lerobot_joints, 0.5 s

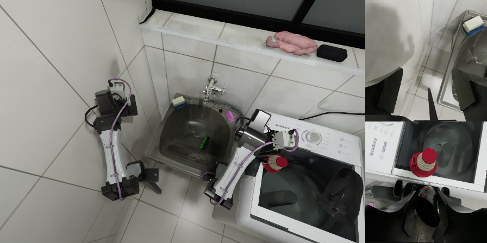R joints -33 50 84 -89 48 52, 43 -386 333, -8 -83 -55, -99 14 -7, 37. L joints 16 58 75 -50 14 9, 278 270 318, 85 -2 -53, -1 -100 1, 87. Camera -192 -15 985, 50 0 -87, 0 -100 0
{"right_j1.pos": -32.5, "right_j2.pos": 49.9, "right_j3.pos": 83.7, "right_j4.pos": -89.1, "right_j5.pos": 48.4, "right_j6.pos": 51.9, "right_grip.pos": 43, "left_j1.pos": 15.6, "left_j2.pos": 57.9, "left_j3.pos": 74.7, "left_j4.pos": -50.1, "left_j5.pos": 14.1, "left_j6.pos": 8.6, "left_grip.pos": 100}

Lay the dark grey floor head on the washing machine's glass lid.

{"right_j1.pos": -62.5, "right_j2.pos": 53.8, "right_j3.pos": 92.3, "right_j4.pos": -76.1, "right_j5.pos": 39.8, "right_j6.pos": 39.3, "right_grip.pos": 0, "left_j1.pos": 15.6, "left_j2.pos": 57.9, "left_j3.pos": 74.7, "left_j4.pos": -50.1, "left_j5.pos": 14.1, "left_j6.pos": 8.6, "left_grip.pos": 100}
